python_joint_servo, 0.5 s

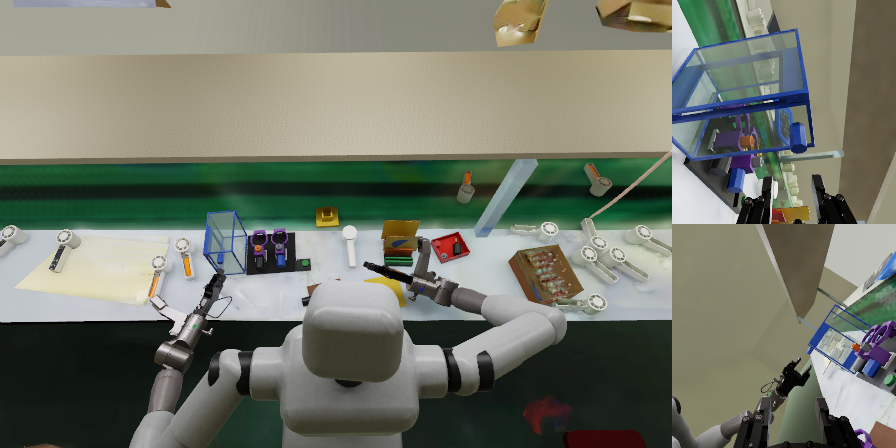R joints 50 60 -102 -89 117 -8 67, 351 -84 176, 22 93 29, 55 13 -83, 42. L joints 63 37 -32 -115 -121 22 -26, 332 375 158, 94 -32 -5, 1 -12 99, 37. Camera -139 25 1234, 52 -1 -85, -1 -100 0
right.servo_j([0.871, 1.044, -1.772, -1.557, 2.038, -0.137, 1.174])
right.gripper.move(0.042)
left.servo_j([1.097, 0.645, -0.551, -2.003, -2.111, 0.382, -0.452])
left.gripper.move(0.037)

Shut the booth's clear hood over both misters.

left.servo_j([1.074, 0.654, -0.558, -1.941, -2.211, 0.456, -0.485])
left.gripper.move(0.036)
